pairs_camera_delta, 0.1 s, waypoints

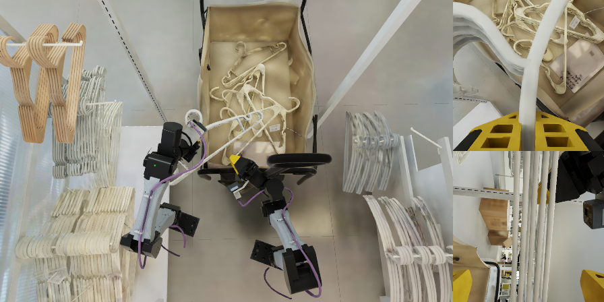R 23 32 1108, -79 -61 10, -1 -14 -99, 79. L -114 -44 1100, 38 -34 86, 75 66 -7, 4. Camera 1658, 1 -27 -96

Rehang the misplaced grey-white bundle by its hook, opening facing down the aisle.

R: position x=-39 y=-39 z=-1 rotation rx=+1.8 ry=+0.2 rz=+0.9 grip=+1 | L: position x=+0 y=-1 z=+0 rotation rx=+0.2 ry=+0.3 rz=+0.1 grip=-4
